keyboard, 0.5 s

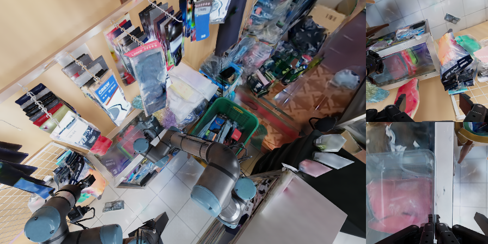R -263 1193 261, -17 97 16, 72 23 -65, 4. L -440 829 38, -21 89 41, -88 1 -47, 88. Camera 1252, 0 94 35, 100 0 0

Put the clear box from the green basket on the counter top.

R> f5 x4
